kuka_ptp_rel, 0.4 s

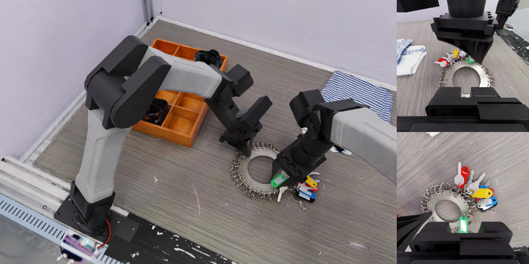R joints 37 107 79 -56 -5 65, 244 -54 58, 2 13 -99, -47 -87 -12, 18. L joints -26 116 76 -35 50 72, 315 38 20, -20 -76 -62, -97 25 1, 0. Camera -126 -3 719, 53 22 -82, 40 -92 1

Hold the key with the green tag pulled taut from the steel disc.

R: PTP_REL {A1 -0.52, A2 -1.30, A3 -1.09, A4 -0.93, A5 0.57, A6 -0.57}
R: GRIP(0.0)
L: PTP_REL {A1 0.03, A2 -0.05, A3 -0.01, A4 -0.02, A5 0.01, A6 0.05}
